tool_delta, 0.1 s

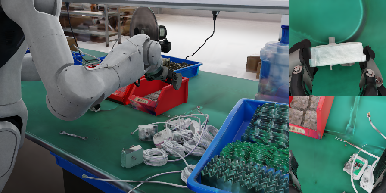R 77 350 1152, 34 60 72, 90 0 -43, 120. L -226 499 1308, 46 81 35, 61 -1 -79, 71. Camera 525, 0 33 94, 100 0 0

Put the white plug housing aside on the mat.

L519500475500501500460
